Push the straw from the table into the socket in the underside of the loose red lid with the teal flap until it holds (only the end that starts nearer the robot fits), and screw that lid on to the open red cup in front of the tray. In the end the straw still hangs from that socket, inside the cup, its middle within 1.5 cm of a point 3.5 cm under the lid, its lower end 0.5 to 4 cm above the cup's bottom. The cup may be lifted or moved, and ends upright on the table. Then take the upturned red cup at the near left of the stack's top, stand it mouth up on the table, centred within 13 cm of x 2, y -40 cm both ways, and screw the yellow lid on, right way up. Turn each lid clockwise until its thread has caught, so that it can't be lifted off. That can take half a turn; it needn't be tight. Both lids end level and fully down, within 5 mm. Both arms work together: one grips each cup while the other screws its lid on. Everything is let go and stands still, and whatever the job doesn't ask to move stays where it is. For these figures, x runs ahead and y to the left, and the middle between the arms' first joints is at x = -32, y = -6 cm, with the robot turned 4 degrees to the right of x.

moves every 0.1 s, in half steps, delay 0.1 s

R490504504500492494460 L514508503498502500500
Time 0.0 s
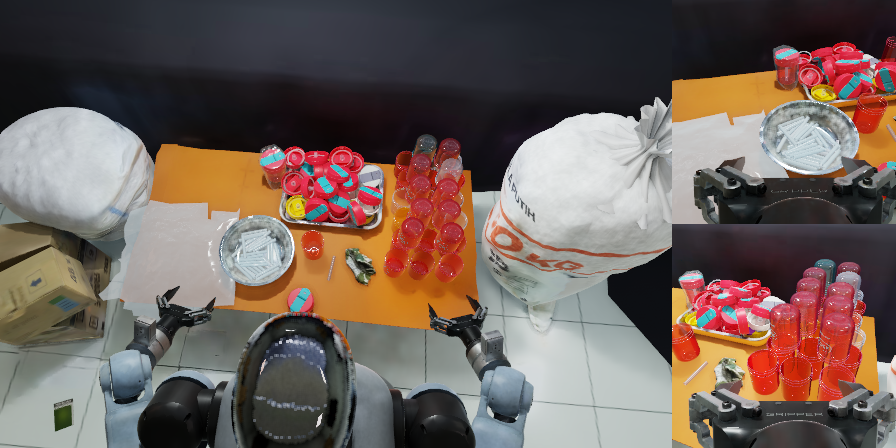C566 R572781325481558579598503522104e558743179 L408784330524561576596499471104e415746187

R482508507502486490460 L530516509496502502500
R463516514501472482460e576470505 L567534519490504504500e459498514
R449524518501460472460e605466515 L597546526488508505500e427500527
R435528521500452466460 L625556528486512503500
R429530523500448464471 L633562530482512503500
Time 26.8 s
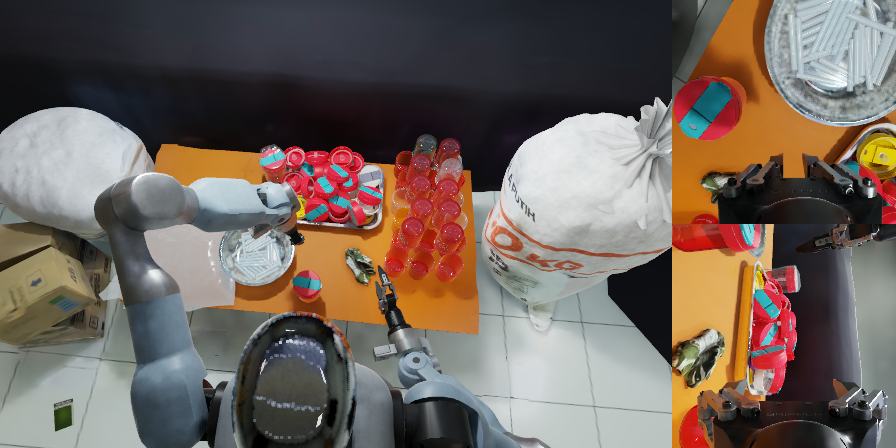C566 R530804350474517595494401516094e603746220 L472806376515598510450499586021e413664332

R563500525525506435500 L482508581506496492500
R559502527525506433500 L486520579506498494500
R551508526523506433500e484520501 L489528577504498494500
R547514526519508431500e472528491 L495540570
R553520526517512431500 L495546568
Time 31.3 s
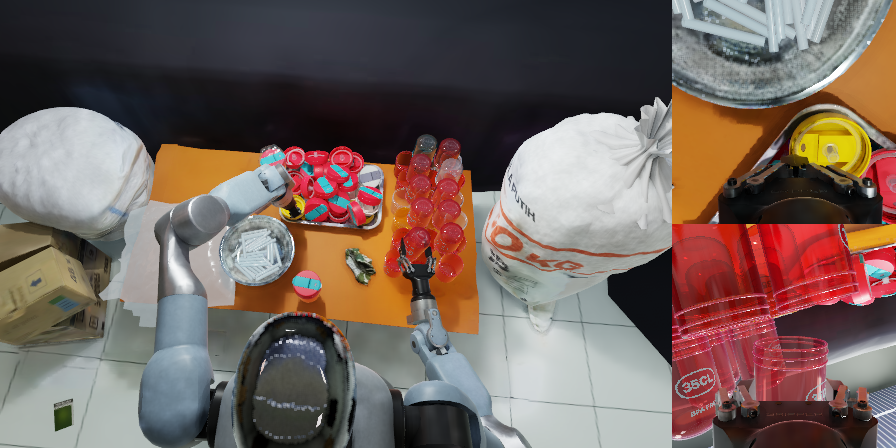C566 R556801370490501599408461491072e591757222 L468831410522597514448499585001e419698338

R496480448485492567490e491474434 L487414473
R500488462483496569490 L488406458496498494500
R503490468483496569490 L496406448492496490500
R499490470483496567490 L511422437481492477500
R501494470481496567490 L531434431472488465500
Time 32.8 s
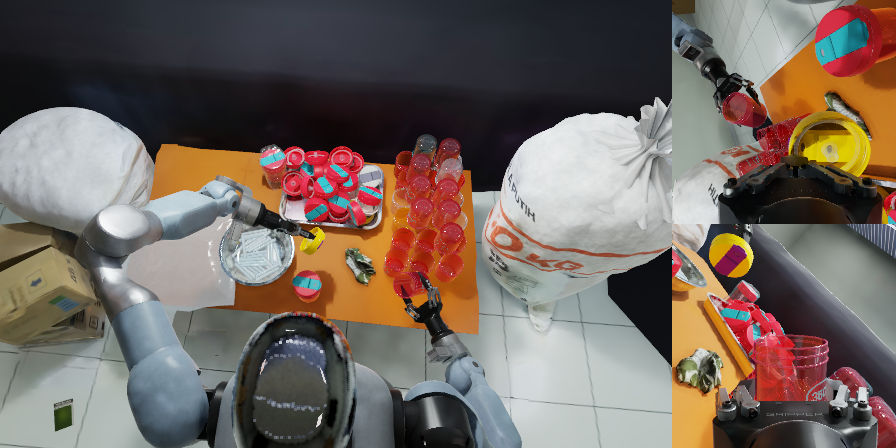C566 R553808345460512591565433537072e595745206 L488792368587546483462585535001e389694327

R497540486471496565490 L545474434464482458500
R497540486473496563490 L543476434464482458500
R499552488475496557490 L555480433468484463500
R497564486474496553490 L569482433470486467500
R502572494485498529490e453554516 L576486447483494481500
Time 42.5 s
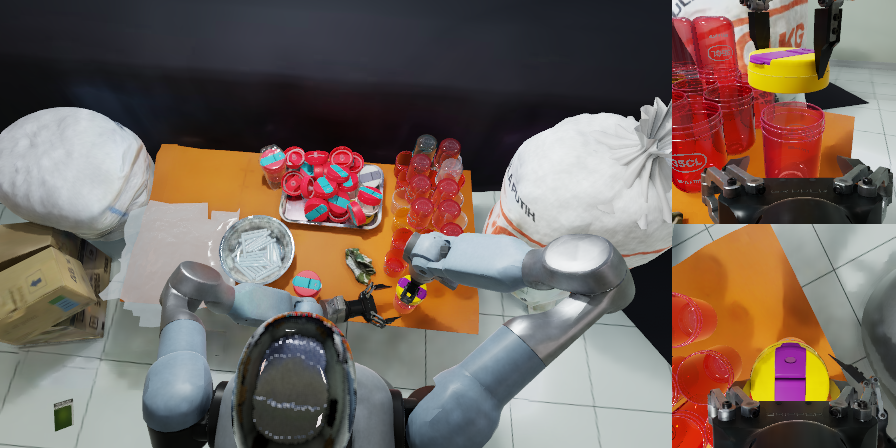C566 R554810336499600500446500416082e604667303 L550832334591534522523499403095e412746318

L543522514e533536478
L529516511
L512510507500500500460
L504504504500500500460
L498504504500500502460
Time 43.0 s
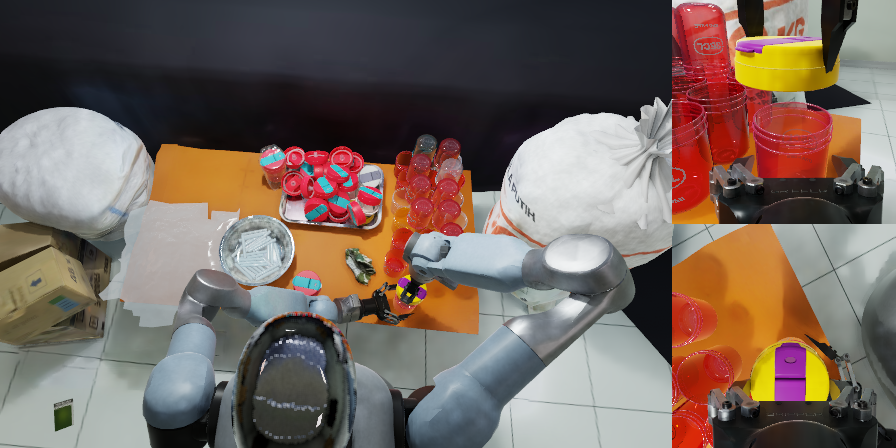C566 R554810336499600500446500416082e604667303 L559835336591534522523499403079e420752315

L498502502500500502460
L498502500500500500460
L498502500500500500460
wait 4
R498514496
R496528494
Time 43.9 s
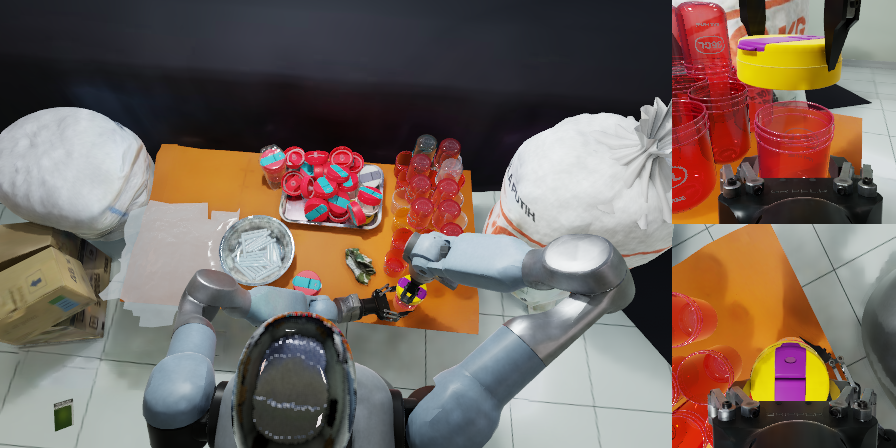C566 R554810336499600500446500416082e604667304 L559836337591534522523499403071e420752315

R493544488e468504536
R493552488e458502546
R506542490
R508528492
R504514498500500500508e471486521
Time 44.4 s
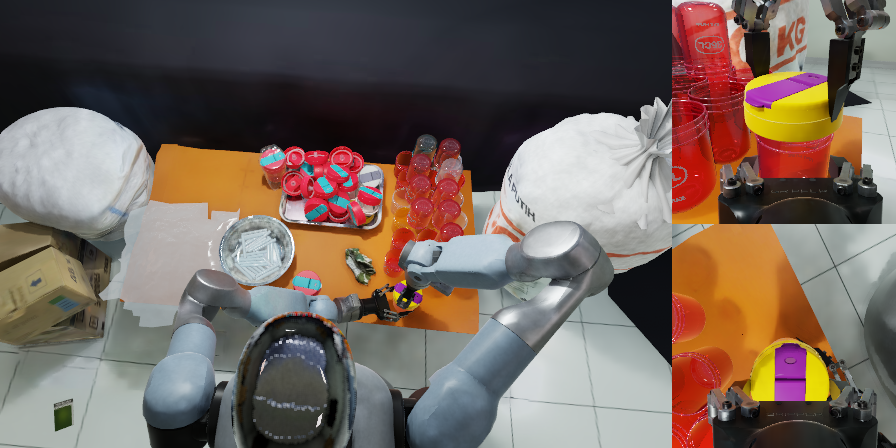C566 R553819335499600500446500416082e598669310 L559836337591534522523499403071e420752315

R500508498e463476524
R500504498
R500508498
R500512498
R498514498e475494517
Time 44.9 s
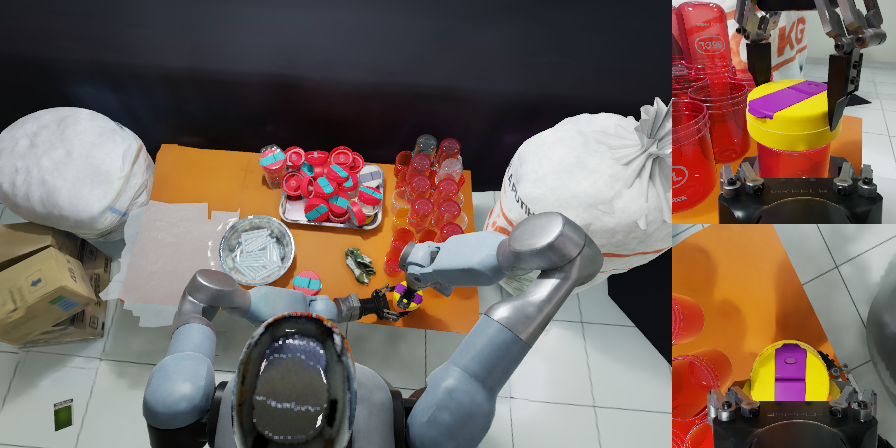C566 R553821335500600500446500416082e593667314 L559836337591534522523499403071e420752315

R498510498e475492515
R502504498
R502502496
R502502496
R502502496
R502502496
R502502496
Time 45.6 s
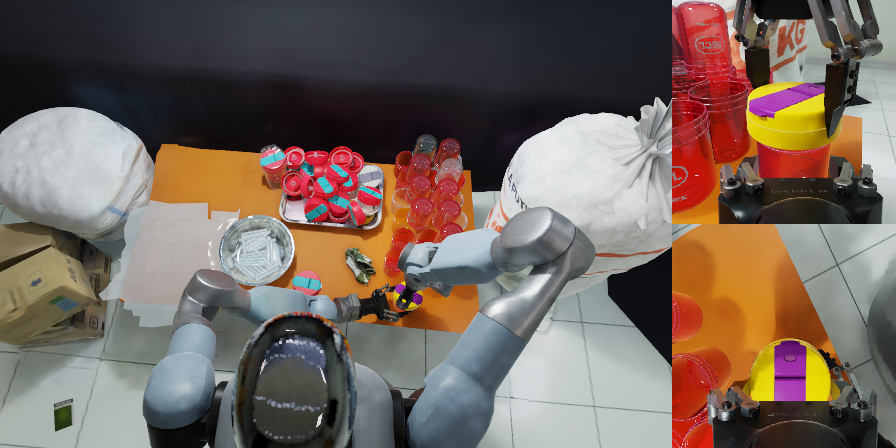C566 R553823335499600500446500416082e591667316 L559836337591534522523499403071e420752315

R502502496
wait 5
R502502498500512500500
R502502498500526500500
R500502498500546500500
R500502498498562500500e518514491
R500504498498566500500e518514491
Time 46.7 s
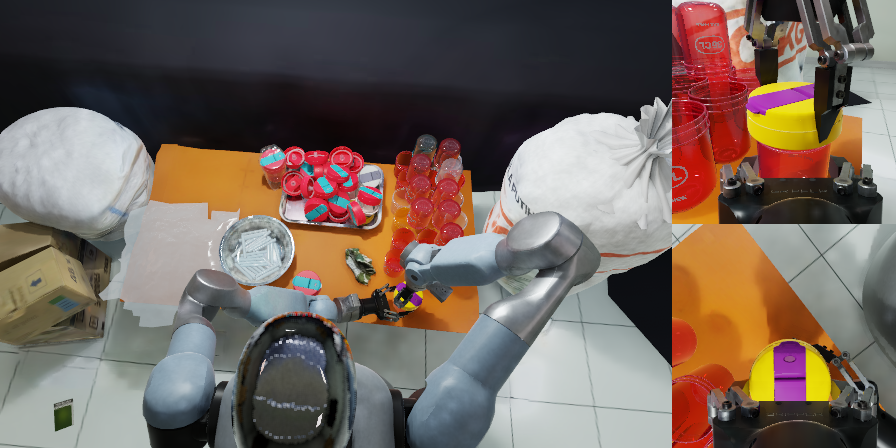C566 R553823335499600501426500433082e593669314 L559836337591534522523499403072e420752315

R498504500500566500500
R498504500500568502500
R498502500500566502500
R496502502500566500500
R496502504500568500500
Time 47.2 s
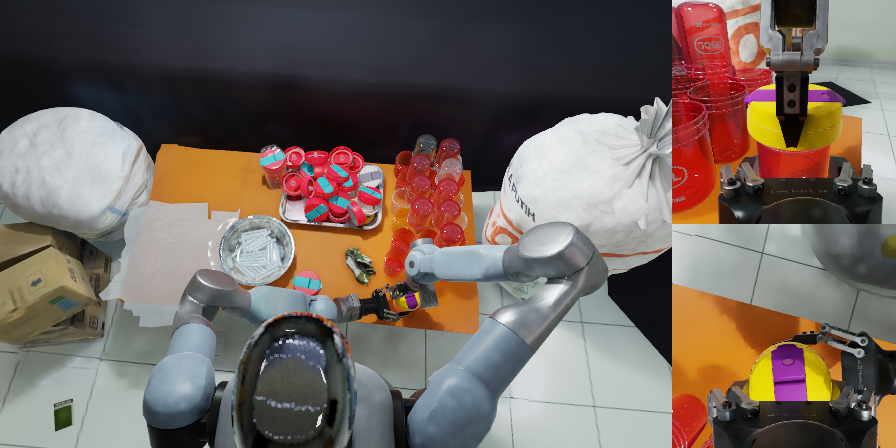C566 R553824335500600500400500491082e599674311 L559836337591534521523499403072e420752315

R496500504502568500500e535534474
R496500504502566500500e537538470
R496500504500568500500
R496500504500568500500
R496500504502568502500
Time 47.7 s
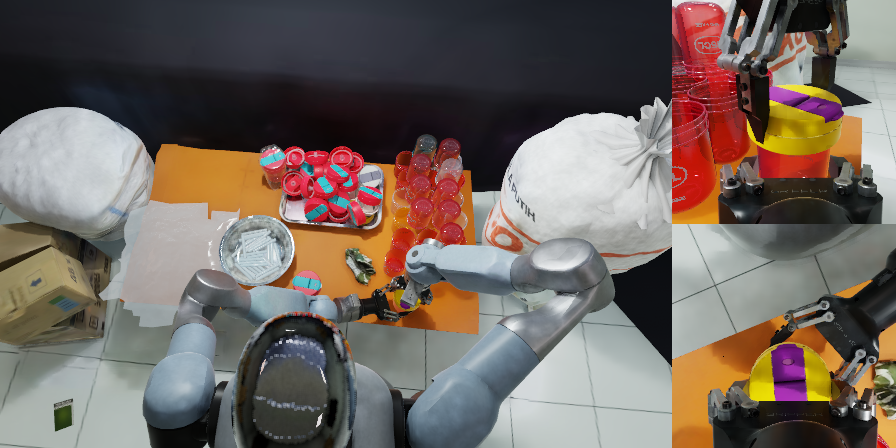C566 R553825335501600500415500553082e605681306 L559836337591534521523499403072e420752315

R498500504502568502500e529536471
R498500504502566500500e527540471
R498502504500568500500
R498500502500566500500
R498500502500564500500
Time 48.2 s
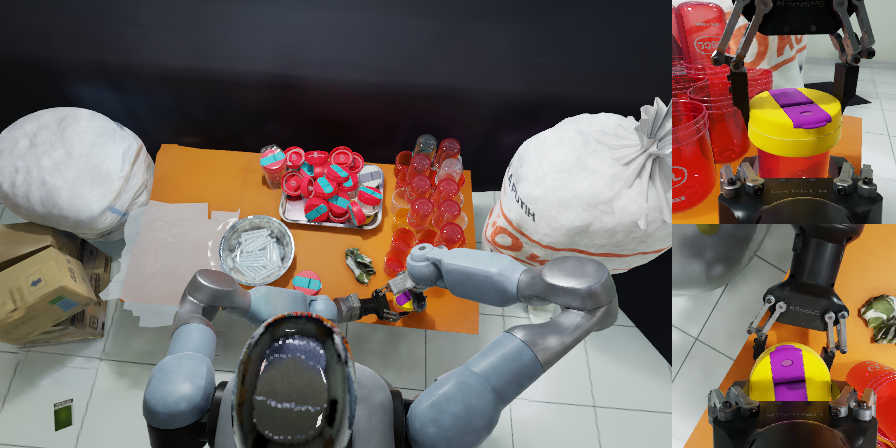C566 R553825335501600500463500593082e611689300 L559836337591534521523499403072e420752315

R498498502500544500500
R498498502500524502500
R498498502502510502500
hold
R498490502
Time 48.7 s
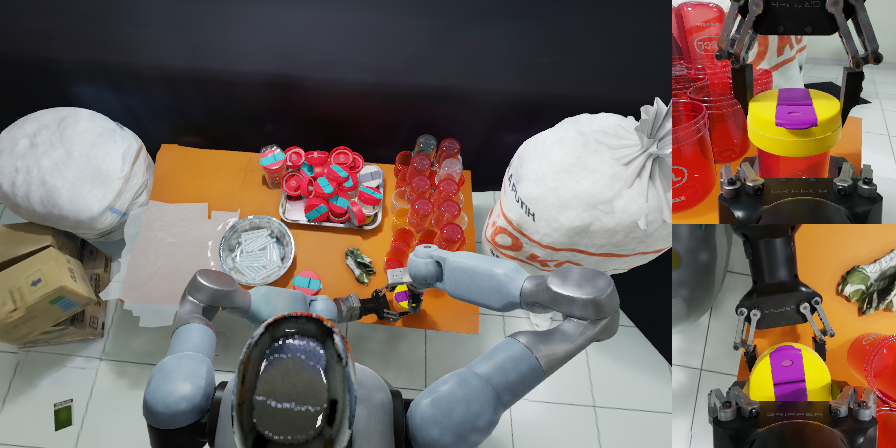C566 R553825336501600501490499600082e613693296 L559836337591534521523499403072e420752315

R500482502
R498484502e496484504
R496490506e494486508 L496504504
R494492508 L494506506
R494492508 L494506506
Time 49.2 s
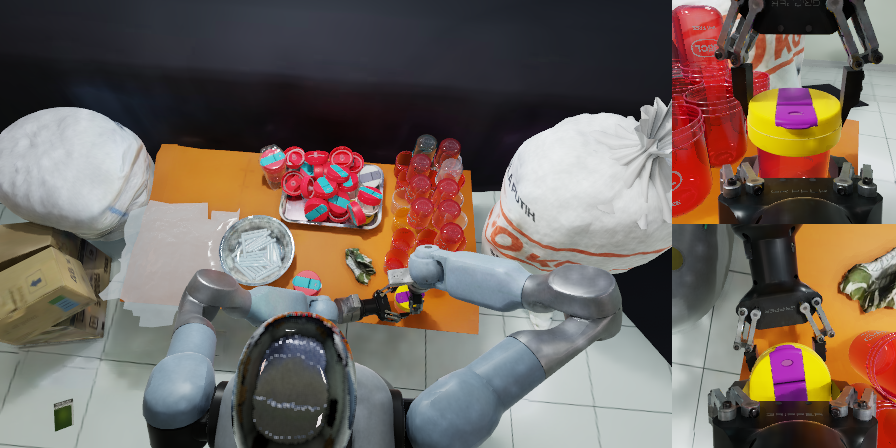C566 R554824335501600500491500600082e613691296 L559835336592533521522499403072e420752315

R494492508 L494506506
R494492508 L494506506
R494492508 L494506506
R494494506 L494508506
R494496504 L494508504
R494496504 L494508504
R496496504 L494508504
R496496504 L494510504
R496498502 L494510502
R496498502 L494510502
L494510502
R498506502 L494510502
R498514500 L494510500
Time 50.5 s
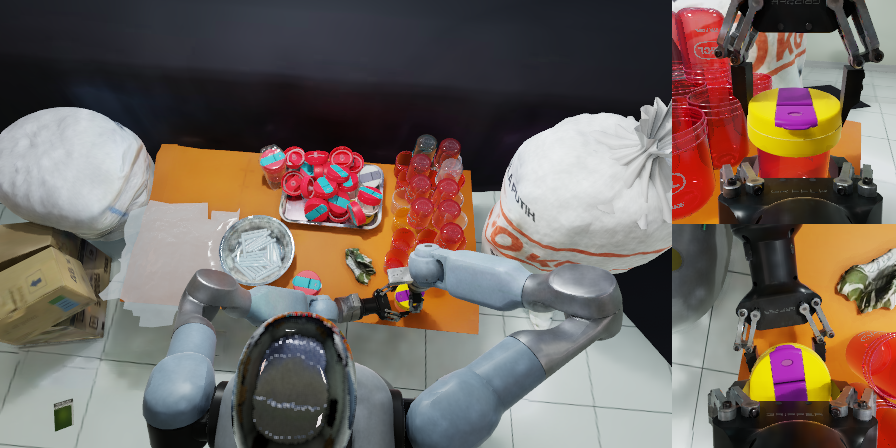C566 R554823336501600501491499600082e613691297 L559834337592533521523499403072e420752315

R500514500498500500522 L494510500500500504525
R504508498498500498522 L498506498500500502525
R514510497500500496516 L502498500500500500522
R518512493 L506490500500500498507
R518512493 L506490500
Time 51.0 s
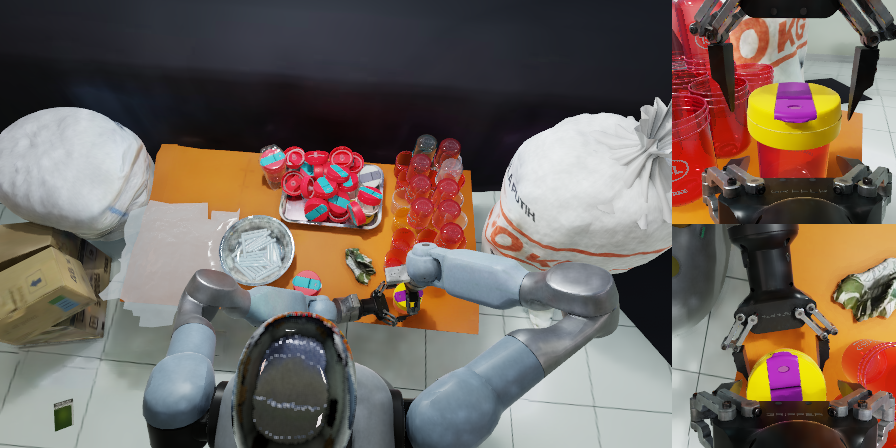C566 R551823337499600501490499599103e612691298 L558837337591536522523499403095e420752315

R518512493 L506492500
R514510493 L504494500
R510506496 L502496500
R506484498 L486490495
R504466500 L470482491
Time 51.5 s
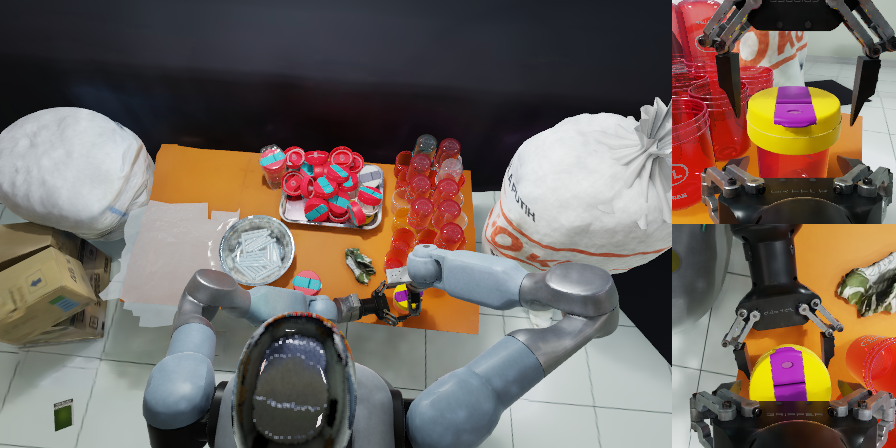C566 R553824335501600500490500600103e613689297 L558835336591535522524499403095e416751315

R498428502 L435468483e421484488
R498402500e515442469 L411456474e395476479
R496416504e509450476 L425460477
R498442502 L457468480
R500474496 L483482489
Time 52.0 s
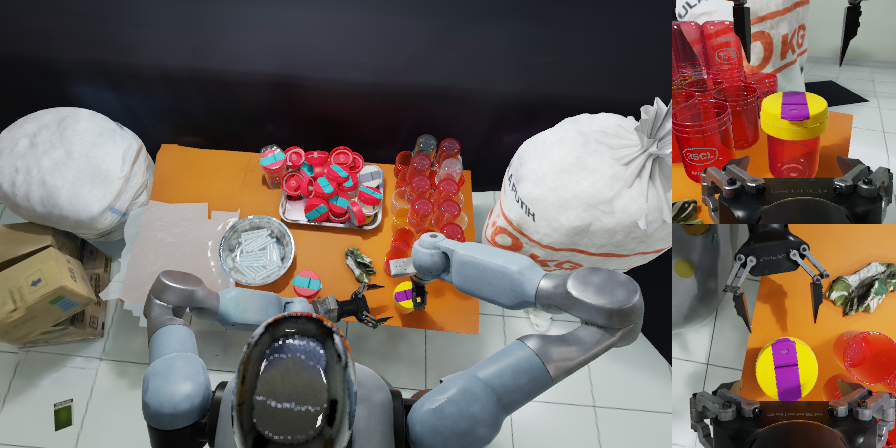C566 R553807336501600501490499600103e615682292 L542828333591535522524499403095e402747313

R498492498 L492498494
L500502496
hold
hold
hold
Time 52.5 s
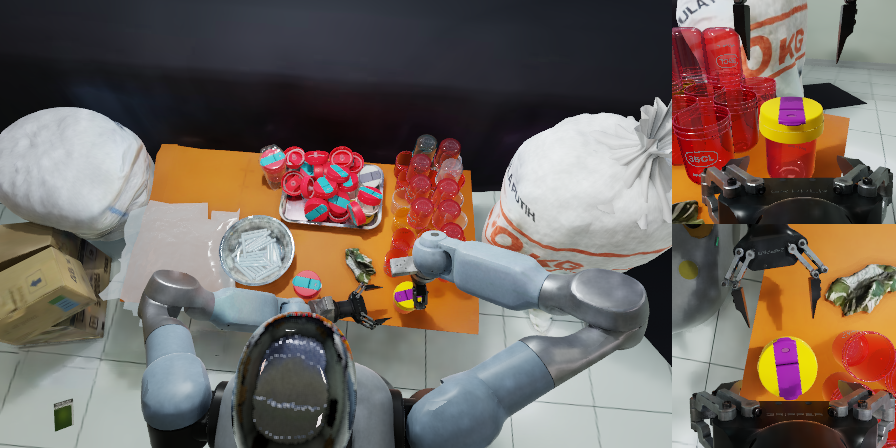C566 R553805336501600501490499600103e616680291 L540826332591535522524499403095e399745313

hold
hold
hold
hold
hold
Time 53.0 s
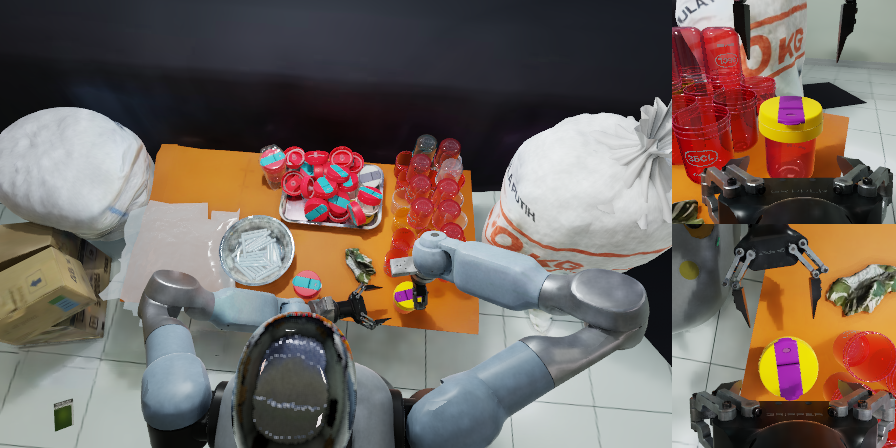C566 R553805336501600501490499600103e616680291 L540826332591535522523499403095e399745313

hold
hold
hold
hold
hold
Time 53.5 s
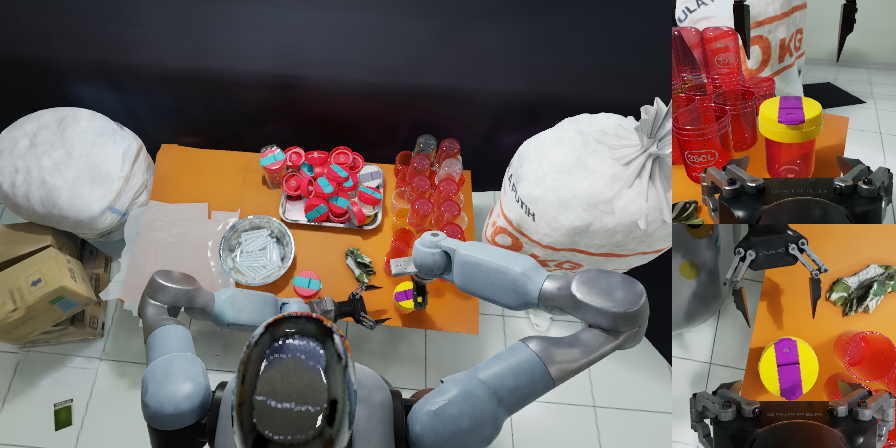C566 R553805336501600501490499600103e616680291 L540826332591535522523499403095e399745313

done
